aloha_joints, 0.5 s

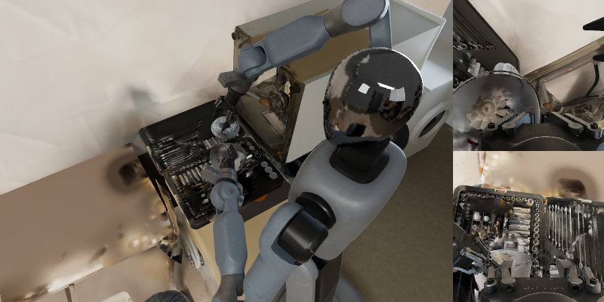R joints -91 -77 55 101 102 -19 -29, 511 -48 289, 25 28 -93, 95 -23 19, 59. L joints 55 -61 2 -117 -92 21 -20, 470 -74 177, 61 -75 -24, -24 -47 85, 8. Camera -125 568 1133, 46 -48 -75, -72 -69 0
[0.953, -1.071, 0.032, -2.046, -1.612, 0.373, -0.352, 0.08, -1.597, -1.336, 0.959, 1.766, 1.784, -0.332, -0.499, 0.58]

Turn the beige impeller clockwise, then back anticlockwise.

[0.750, -0.923, 0.105, -2.097, -1.593, 0.484, -0.384, 0.00, -1.611, -1.309, 0.989, 1.762, 1.157, 0.033, -0.612, 0.57]
